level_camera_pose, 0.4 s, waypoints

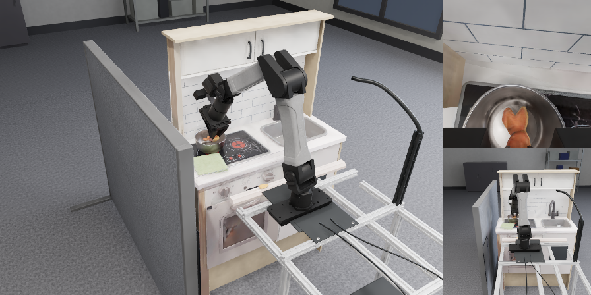R -20 746 1258, -32 85 42, 81 1 59, 17. Camera 801, 0 53 85, 100 -1 0
R495686565468585542581501559017

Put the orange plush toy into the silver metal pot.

R493690567469584544581500559011
